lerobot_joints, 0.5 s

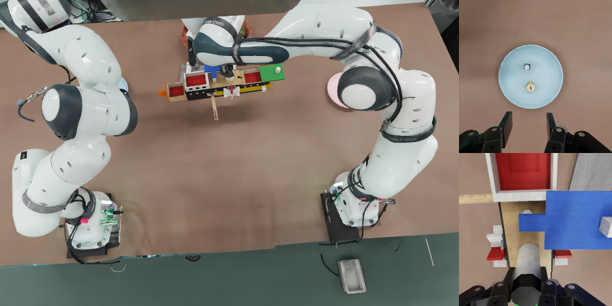R joints 36 29 21 -80 -23 91 -32, 436 -64 272, 3 -34 -94, 100 5 2, 31. L joints 101 -58 -83 -113 -56 98 -142, 565 514 268, 1 3 -100, 3 100 3, 42. Camera -203 -15 1121, 34 -2 -94, -8 -100 -1
{"right_j1.pos": 35.5, "right_j2.pos": 29.2, "right_j3.pos": 21.5, "right_j4.pos": -79.6, "right_j5.pos": -22.7, "right_j6.pos": 91.4, "right_j7.pos": -31.8, "right_grip.pos": 36, "left_j1.pos": 101.3, "left_j2.pos": -57.9, "left_j3.pos": -82.6, "left_j4.pos": -112.5, "left_j5.pos": -55.5, "left_j6.pos": 98.1, "left_j7.pos": -142.4, "left_grip.pos": 50}

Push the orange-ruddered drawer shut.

{"right_j1.pos": 31.4, "right_j2.pos": 27.5, "right_j3.pos": 20.3, "right_j4.pos": -79.1, "right_j5.pos": -21.4, "right_j6.pos": 91.6, "right_j7.pos": -39.7, "right_grip.pos": 0, "left_j1.pos": 100.7, "left_j2.pos": -55.1, "left_j3.pos": -82.6, "left_j4.pos": -113.3, "left_j5.pos": -54.5, "left_j6.pos": 98.0, "left_j7.pos": -142.4, "left_grip.pos": 49}
